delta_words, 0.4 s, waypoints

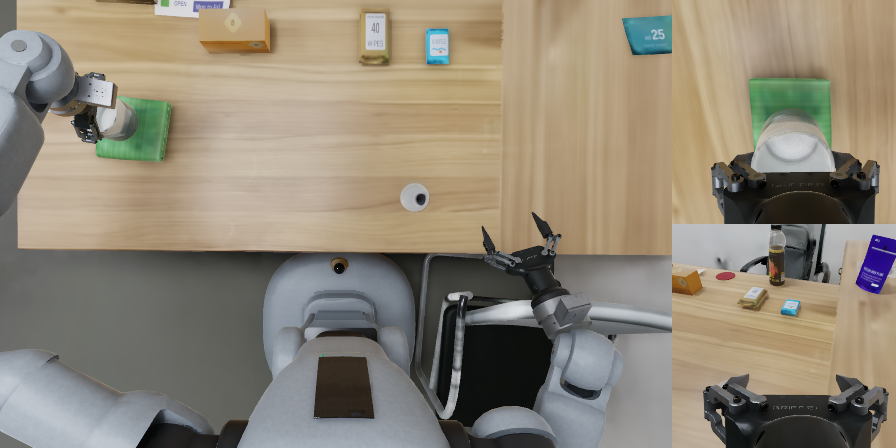R 345 876 -13, -22 57 79, 96 0 27, 102. L -487 912 205, -17 99 2, -13 0 -99, 90. Camera 1061, 0 100 -3, 100 0 0

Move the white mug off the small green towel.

L left 1 down 32 near 136 tipnear 2 cw 25 tipright 1 close 41
